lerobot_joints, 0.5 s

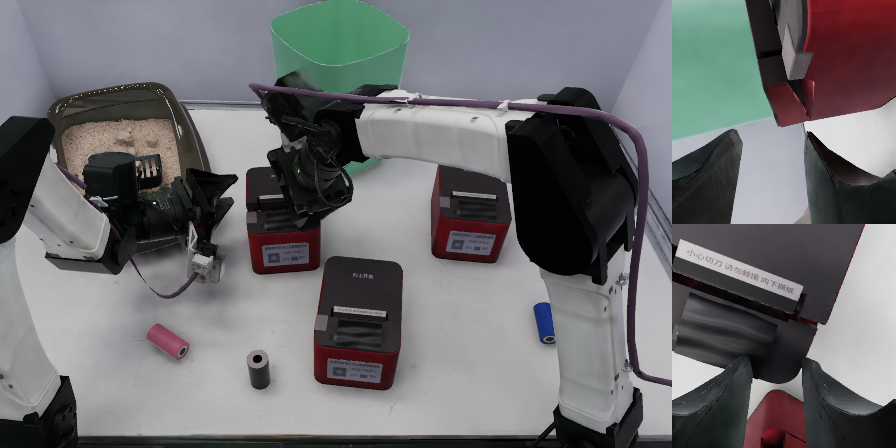R joints 47 114 93 -37 11 17, 345 23 113, 50 23 -84, 44 -90 2, 33. L joints -7 103 32 49 55 108, 391 144 109, 44 -87 -22, -11 20 -97, 38. Camera -243 3 699, 69 -2 -72, -1 -100 2
{"right_j1.pos": 46.8, "right_j2.pos": 114.3, "right_j3.pos": 92.9, "right_j4.pos": -37.3, "right_j5.pos": 11.3, "right_j6.pos": 16.8, "right_grip.pos": 36, "left_j1.pos": -6.8, "left_j2.pos": 103.3, "left_j3.pos": 32.1, "left_j4.pos": 48.5, "left_j5.pos": 54.9, "left_j6.pos": 108.3, "left_grip.pos": 41}

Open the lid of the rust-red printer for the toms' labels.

{"right_j1.pos": 46.9, "right_j2.pos": 116.8, "right_j3.pos": 91.6, "right_j4.pos": -38.0, "right_j5.pos": 11.0, "right_j6.pos": 17.0, "right_grip.pos": 36, "left_j1.pos": -7.9, "left_j2.pos": 106.7, "left_j3.pos": 33.4, "left_j4.pos": 51.5, "left_j5.pos": 54.7, "left_j6.pos": 107.7, "left_grip.pos": 42}
